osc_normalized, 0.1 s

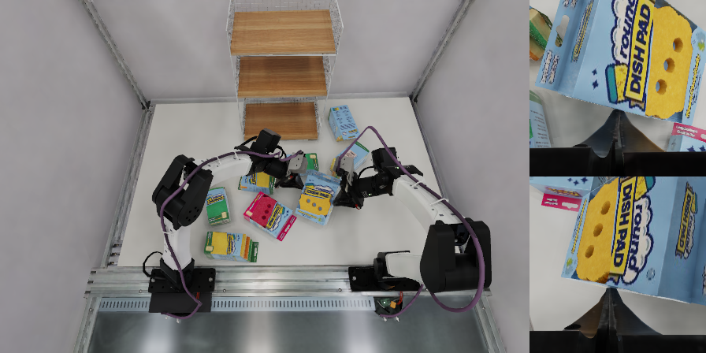R 216 -174 108, 13 79 -60, 91 -33 -24, 0. L 277 -73 98, -24 -87 -43, -96 27 -1, 0. Camera -158 15 939, 49 3 -87, 0 -100 -4

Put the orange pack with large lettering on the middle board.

[0.010, 0.008, 0.012, -0.036, -0.077, 0.070, 1.00, 0.000, 0.011, 0.011, -0.023, -0.086, -0.014, 1.00]
